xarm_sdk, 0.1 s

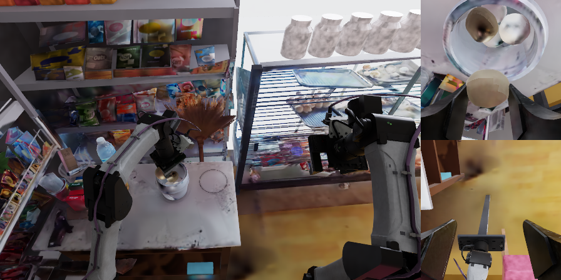R 271 -356 304, 45 1 -89, 0 -100 -1, 87. L 399 173 148, 12 -5 -99, -77 -63 -6, 50. Camera -106 -11 825, 70 0 -71, -2 -100 -1
right.set_servo_cartesian([270.6, -356.1, 303.7, -179.4, -26.8, -0.3])
right.set_gripper_position(850)
left.set_servo_cartesian([398.5, 173.0, 147.6, -176.3, -6.6, -51.2])
left.set_gripper_position(485)

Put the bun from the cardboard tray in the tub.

right.set_servo_cartesian([270.4, -355.9, 303.8, -179.4, -26.8, -0.4])
left.set_servo_cartesian([404.6, 163.3, 151.5, -175.4, -8.5, -50.9])
left.set_gripper_position(454)
